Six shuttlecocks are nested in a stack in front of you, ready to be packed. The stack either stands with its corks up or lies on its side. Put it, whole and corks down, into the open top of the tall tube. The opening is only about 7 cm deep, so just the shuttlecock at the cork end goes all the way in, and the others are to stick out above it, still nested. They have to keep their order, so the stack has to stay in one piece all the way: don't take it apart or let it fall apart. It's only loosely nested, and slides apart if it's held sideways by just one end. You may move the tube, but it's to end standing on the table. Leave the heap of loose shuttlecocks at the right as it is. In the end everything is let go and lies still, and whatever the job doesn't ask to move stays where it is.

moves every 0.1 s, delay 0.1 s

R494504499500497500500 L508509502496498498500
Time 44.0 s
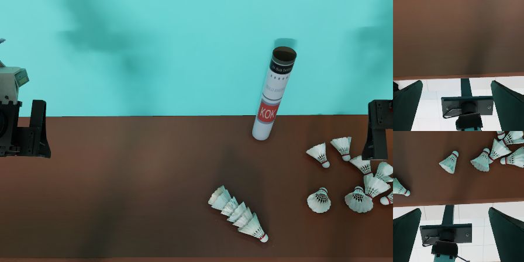C554 R590618322502589545600500496087 L414619326504588547600498495087

R487509497501494500500 L515517504493497497500
R475519496502489501500 L534528507488493493500
R464523493503484501500 L548535509486489490500
R458528490504481501500 L561538510484486487500
R456531490504481501500 L567539509483483485500
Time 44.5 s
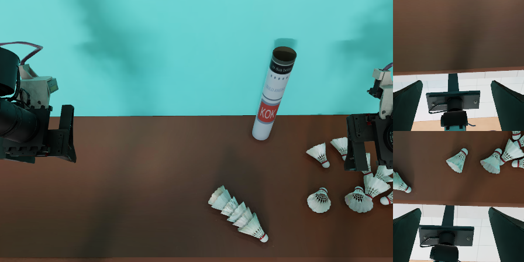C554 R582627321496590543600501507087 L426628327509594534600491498087

R457534489503481501500 L568539509483480485500
R457534489503481502500 L569539508483479486500
R458535488503481502500 L570539506482479486500
R458535488503481502500 L571539505482479486500
R458535488503481502500 L572539504481479486500
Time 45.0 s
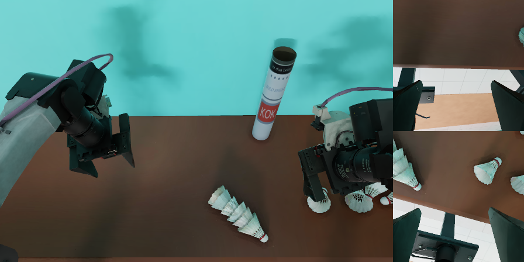C554 R565645318484589543594501533087 L454646330518597514596480521087

R459535488503482503500 L572538503481479486500
R459535487504482503500 L573537503481479486500
R460535486504482503500 L573536503480479486500
R460538485502481502500 L575533504480480486500
R461542484501481501500 L576530506481480485500
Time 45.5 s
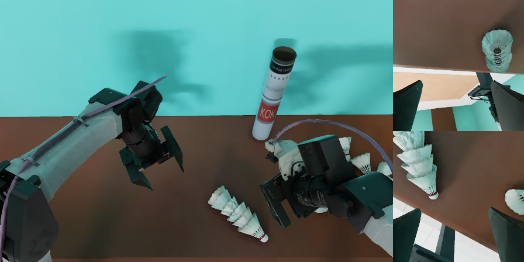C554 R548663314471587540583501556087 L482664331530595497585475546087

R464539485501483501500 L571525507483481485500
R468537485500484501500 L566518508485483486500
R477524489501488501500 L550508507488486489500
R483515491501491501500 L538502506491490491500
R490506495501495501500 L524494506495493493500
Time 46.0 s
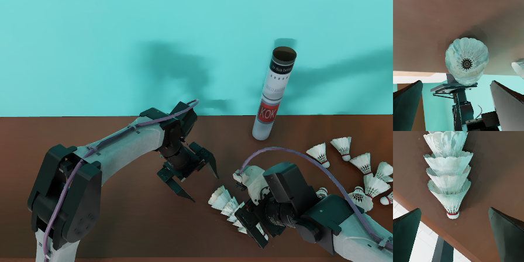C554 R536678309463586535570501571087 L504679331541590485571478567087

R493502498501496501500 L516490508499496494500
R495496502502498501500 L509489506501498495500
R496492504503500502500 L505490506502499496500
R496492504503500502500 L504490505502500497500
R496492504503500502500 L504490504501500497500
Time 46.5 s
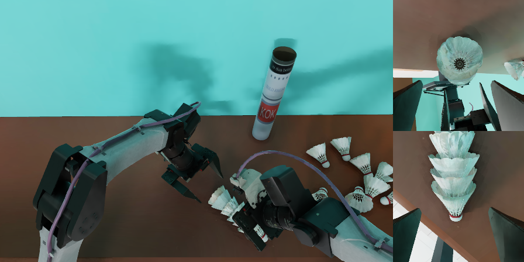C554 R535679308462586535569501573087 L507679332544589484567479571087

R496492504503499501500 L505490504501500497500
R496492504503499501500 L505490504502500497500
R496492504503499501500 L505490504502500497500
R496492504 L505490504501500497500
R496492504502499502500 L504490504502500497500
R496493504 L505490504502500497500
R496493504 L505491504501500497500
R496493504 L504491504501500497500
R496493504 L505490504502500497500
R496493504 L505490503502500497500
R496493504 L505490504502500497500
R496502503502501501500 L505495503505501497500
R496514501501502500500 L507499502509502498500
R495527500499502500500 L508510499510502499500
R499542496496504498500 L509514497510501501500
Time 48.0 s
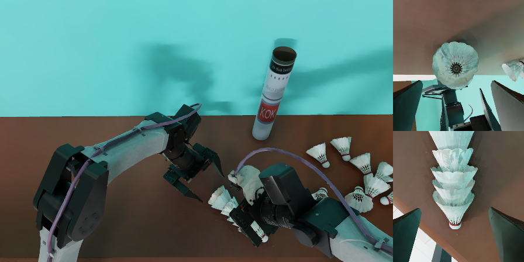C554 R531676312458581540568499574087 L508682333545589488567476570087

R506543489493504496500 L506504499508501500500
R509538487492503495500 L504503500505500500500
R507530491494503496500 L504504502503499500500
R506529492495503496500 L504507501
R508530489494502495500 L505509499500500500500
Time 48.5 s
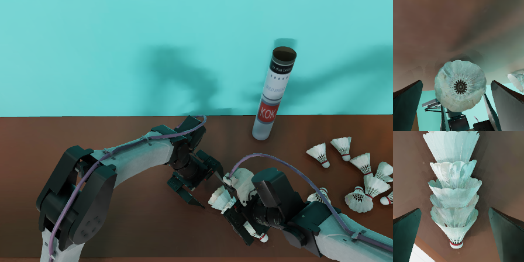C554 R529684314457581540568500573087 L510689332543590493568472568087

R509527489494502495500 L504510498
R509526489494502495500 L504511498
R509526490495502495500 L504513498
R510524489495502495500 L503511497
R511523487494502495500 L502509497
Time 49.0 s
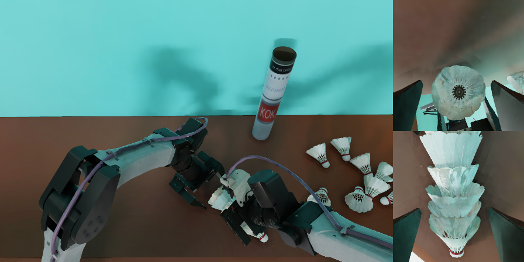C554 R528687314457581540568500573087 L511691332544590493568472568087

R510516490495502497500 L502501500
R508512492496502498500 L502495503500501498500
R508512492496502498500 L503495504
R508512492496502497500 L503495504
R509512493496502497500 L504495503
R509512493497502497500 L505495503
R508512493497502498500 L505495503
R509512493496502497500 L504495503
R509512492496502497500 L504495503
R508512493496502497500 L505495503
R509512493496502497500 L505495503
R509512492496502497500 L504495503
R508512493497502497500 L504495503
R508512493497502497500 L505495503
R509512492496502497500 L505495503
R511516489495502497500 L505495503
R513519486494502496500 L505495503
R515521484494502495500 L505495503
R516523482493502495500 L504495503
R517523482493502495500 L504495503
R516521483494502495500 L505495503
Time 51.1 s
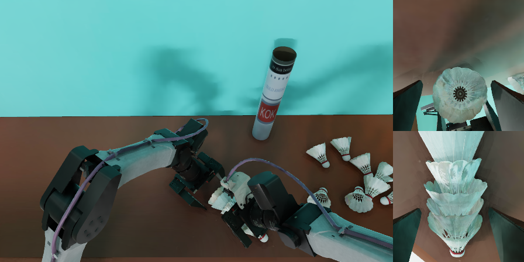C554 R529689313459582539568500573087 L511691332544590493568472568087

R514519485494502496500 L505495503
R513517487495502496500 L505495503
R510513490496502497500 L504495503
R509511493497502497500 L504495503
R509511492496502497500 L504497503
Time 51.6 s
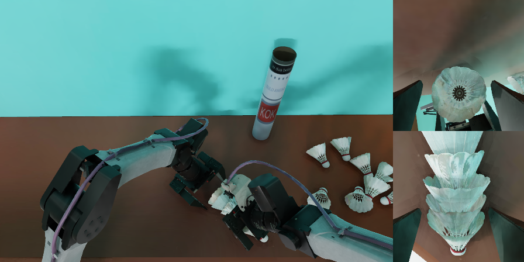C554 R530690312459583538568501573087 L511691332544589493568472568087

R509511492496502497500 L503497502
R508511493497502498500 L503497502
R508511493497502498500 L503498502
R509511492496502497500 L503498502
R509512492496502497500 L503498502
R509511492497502497500 L503498502
R509511492497502497500 L503498502
R509511492496502497500 L502498501
R508511492496502498500
R508511492496502498500
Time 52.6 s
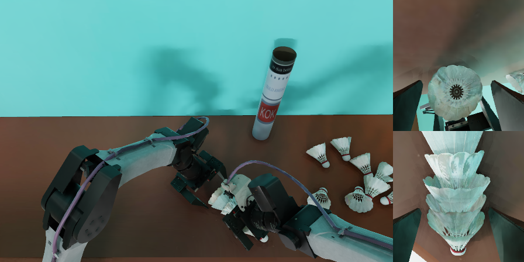C554 R530690312459583538568501573087 L512690332545589493568471567087

R509511492496502497500
R509511492497502497500
R509511493497502497494 L500499501501500500494
R509511492496502497494 L500500501500500500494
R508511492496502498488 L500500500500500500488
R508511492497502498488 L500500500500500500488
R509511492497502497488 L500500500500500500488
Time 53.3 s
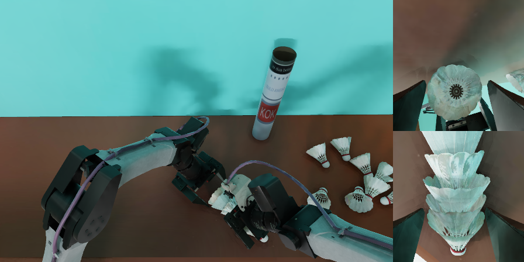C554 R530690312459583538568501573075 L512690332545589493568470567075

R509511492496502497488 L500500500500500500488
R509511492496502497488 L500500500500500500488
R508511492497502498488 L500500500500500500488
R508511493497502498494 L500500500500500500494
R509512492496502497494 L500500500500500500494
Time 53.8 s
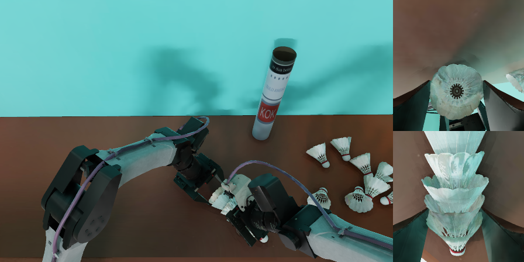C554 R530690312459583538568501573064 L512690332545589493568470567064

R509511492496502497494 L500500500500500500494
R509511492496502497504 L500500500500500500504
R508511493497502498500
R509511492497502497500
R509511492496502497500
R509511492496502497500
R508511492497502498500
R509511493497502497500
R509511492496502497500
R509511492496502497500
R508511492497502498500
R509511493497502497500
R509512492496502497500
R500499499500501501500 L500493502503500501500
R491486506505500505500 L501486504505501502500
R493487504506502506500 L500476507510502504500
R497490502507504506500 L499468510514502506500
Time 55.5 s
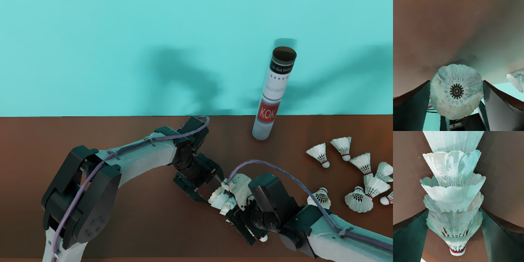C554 R529689313458582540568500573064 L512689332544589493569471567064

R497488502509505509500 L496457511520503509500
R494483503512506512500 L494447512524503512500
R492478505514506514500 L493438513529504514500
R490477507514506515500 L493434513531505515500
R490477507514506516500 L494433511532505516500
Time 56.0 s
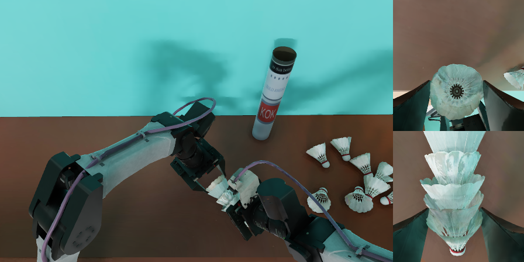C554 R525680317449565556572496570064 L510674336532594510575468558064

R490478507514505516500 L494434510532506517500
R490482507513505514500 L494435507531506517500
R489487507511505513500 L494435505531506517500
R489485508511505513500 L495435503531506516500
R489484509511504513500 L495435502530506516500
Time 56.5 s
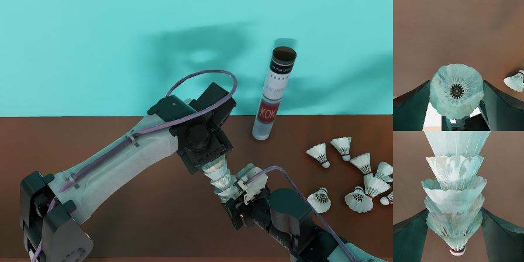C554 R519667323440536572576495565064 L508652340514589543587468538064

R489482509512504513500 L497441500528506518500
R489481509513503513500 L498447499527506519500
R488475511513503514500 L499450499526506519500
R486470514514503514500 L499454498525505521500
R486470514513503513500 L499458498524504521500
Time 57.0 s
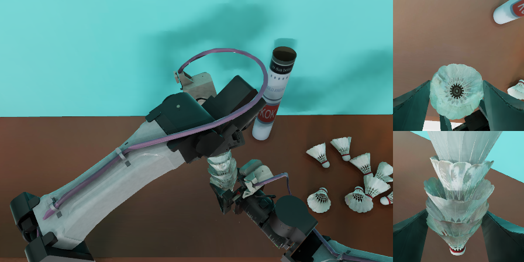C554 R512652330438501578578496562064 L509629339503570571596477518064

R486472515512504512500 L499462500523503521500
R488476512510503510500 L499468500520501518500
R489479510509503508500 L498472499517500516500
R492487507506502506500 L497481500513499512500
R494492505504501504500 L496487500509499509500
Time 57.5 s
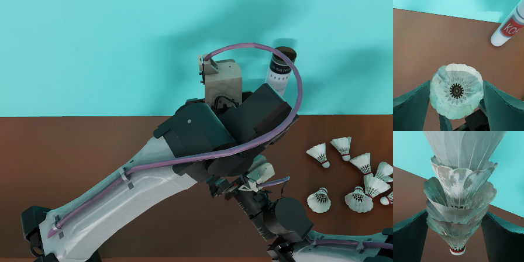C554 R507640335443477579581498559064 L510615338496549587599493508064

R497497504 L497492501506498506500
R498500503 L497495502505498504500
R500502501 L496496503504498502500
R501504500 L494496503503497501500
R501505500 L494497502502497501500
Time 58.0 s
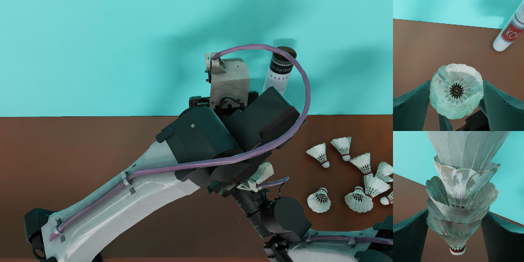C554 R506638335443473578581498559064 L510612338495545589600497507064

R501505500 L494497502502497501500
R501506501 L495497502502497501500
R501507501 L496499502502497501500
R501507501 L496499502503497500500
R501508501 L496499502503497500500
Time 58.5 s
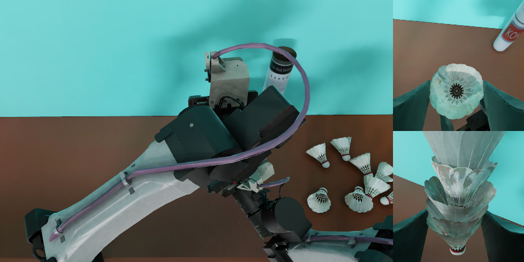C554 R507637335443472578581498559064 L510612338495545589600497507064

R501507501 L496500502502497501500
R501506501 L494499501502497501500
R501506500 L495498501502497501500
R501506500 L495498501502497501500
R501506500 L495498501502497500500
R501506500 L496498502503497500500
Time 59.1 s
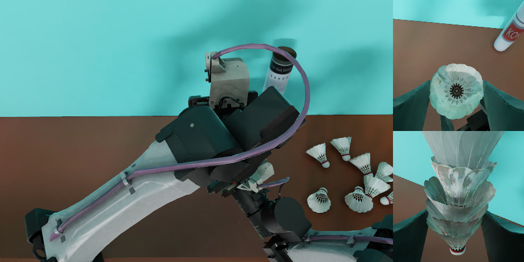C554 R506638335443472578581498559064 L510612338495545589600498507064

R501506500 L496498502503497500500
R501506500 L496499502503497500524
R501506500 L496499502502497500524
R501507500 L495499502502497501516
R501507500 L495498502502497500500
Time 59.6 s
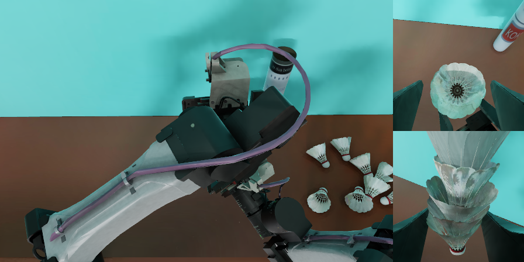C554 R506637335443472578581498559064 L510612338495545589600498507087

R501507500 L495498502503497500500
R501506500 L495498502503497500500
R501506500 L496490499503499499500
R501506500 L495481497504501497500
R501505500 L493466497505505494500
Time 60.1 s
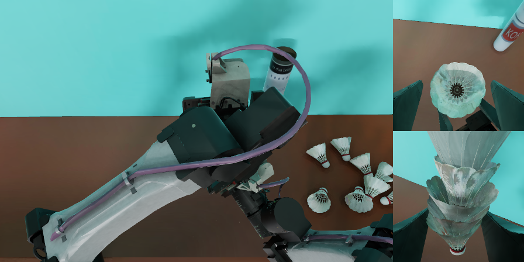C554 R506638335443472578581498559064 L510613338495545589600498507087

R501505500 L490452497506509491500
R501505500 L486454495505508493500
R501505500 L474454495503509494500
R502505500 L467459501501510494500
R503499502 L458472506498507498500
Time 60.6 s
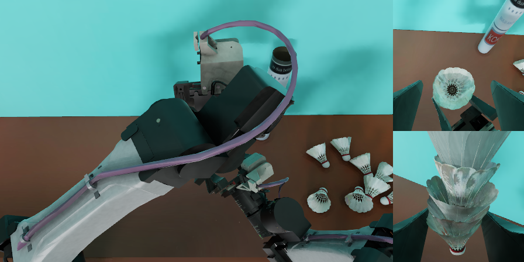C554 R506638335443472578581498559064 L510601337509542590599488495087

R504495504499501500500 L452484506495504502500
R505490505 L452495505494502505500
R505485504 L468500503496502504500
R508478506502502504500 L467502502496502505500
R511475511501503504500 L461503501494501506500
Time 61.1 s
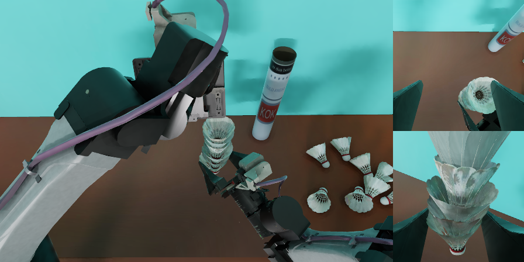C554 R507640336443476578581498558064 L495597342512549587599490492087

R512473513501503503500 L453504504494500506500
R516466515502504504500 L451505504494499506500
R518461517502505504500 L452506502494500507500
R519460518502505504500 L454508501493500507500
R522455519503505504500 L457510500493501507500
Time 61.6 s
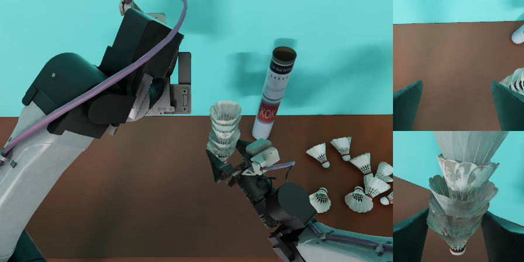C554 R512634341448478582585498553064 L479602346506558581600498494087

R524454520503505504500 L460510499493501507500
R523454519503505504500 L465509497494501506500
R523452519503505504500 L472504496496501505500
R524452519503505504500 L478501495498501504500
R525453517504505504500 L481499494
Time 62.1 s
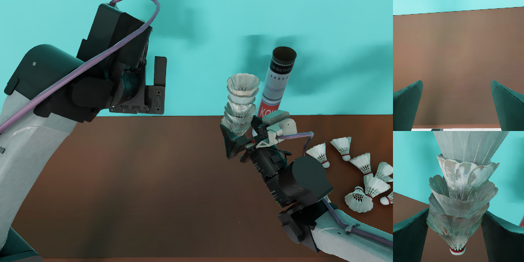C554 R520622350455479587589498545064 L467607349501566575600506494087

R526452516504505504500 L485498493
R526453517504505503500 L488495494
R525453516504505503500 L491492495
R525457519503505503500 L493492497503498499500
R526461523501505502500 L494491499503498499500
